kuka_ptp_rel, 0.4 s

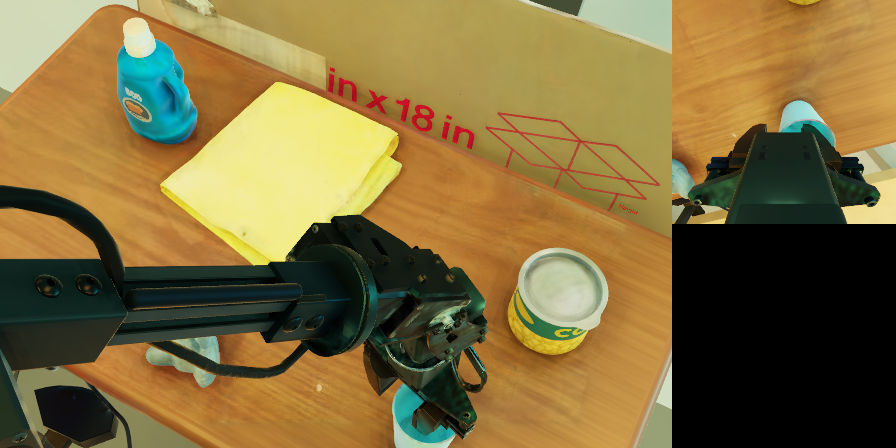R joints -30 4 35 2 48 -14, 232 -130 58, 2 -2 -100, -31 -95 1, 30. Camera 31 -184 600, 46 25 -85, 48 -88 0

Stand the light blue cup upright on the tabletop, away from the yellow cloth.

PTP_REL {A1 0.05, A2 -4.27, A3 -2.62, A4 -0.45, A5 6.86, A6 0.43}
GRIP(51.3)
